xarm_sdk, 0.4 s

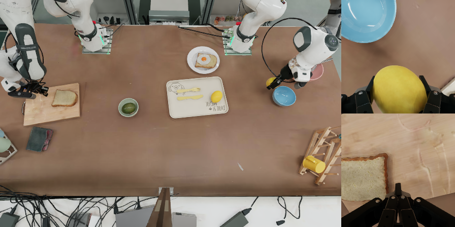R 428 -741 75, 1 -1 -100, -9 -100 1, 0. L 393 617 140, 1 -13 -99, 71 -70 10, 69. Camera 884 8 1035, -33 1 -95, 0 100 1
right.set_servo_cartesian([427.9, -741.0, 75.2, 179.7, -0.5, -5.2])
right.set_gripper_position(0)
left.set_servo_cartesian([393.3, 617.5, 140.0, 174.1, 4.8, 44.8])
left.set_gripper_position(662)

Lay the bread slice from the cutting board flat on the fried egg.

right.set_servo_cartesian([426.0, -740.4, 73.2, 179.7, -0.1, -5.3])
left.set_servo_cartesian([424.6, 688.9, 157.2, 176.7, 1.1, 45.9])
left.set_gripper_position(278)
